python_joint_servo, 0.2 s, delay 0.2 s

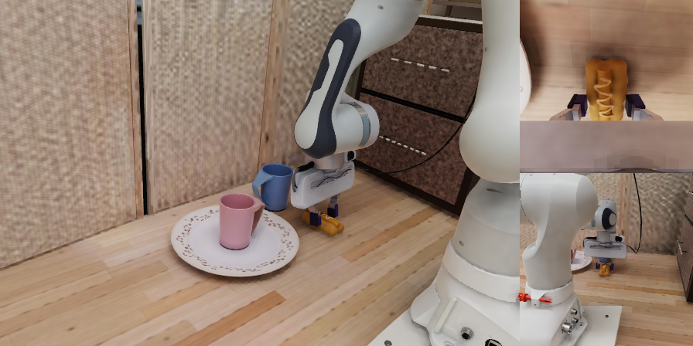R joints -4 20 -5 -150 0 159 31, 369 -67 31, -21 -1 -98, 8 -100 -1, 51. Camera -153 626 505, 68 -62 -41, -64 -76 9
arm.servo_j([-0.065, 0.354, -0.090, -2.621, 0.008, 2.781, 0.541])
arm.gripper.move(0.051)

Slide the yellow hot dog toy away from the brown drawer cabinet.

arm.servo_j([-0.040, 0.355, -0.088, -2.656, 0.020, 2.821, 0.587])
arm.gripper.move(0.010)
